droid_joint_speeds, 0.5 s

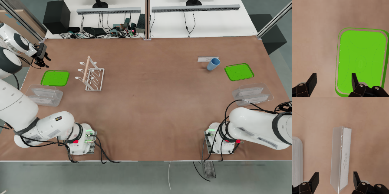R joints -38 -11 -40 -154 -10 145 9, 99 -919 127, 1 0 -100, -98 -21 -1, 69. L joints 26 30 6 -99 -5 130 122, 572 873 126, 1 -3 -100, -100 -4 -1, 70. Camera -53 22 936, 35 1 -94, -1 -100 -1

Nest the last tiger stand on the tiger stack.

[0.00, 0.05, 0.00, 0.01, 0.07, 0.02, 0.02, 0.22, 0.01, 0.02, -0.01, 0.02, 0.00, 0.00, 0.07, 0.22]
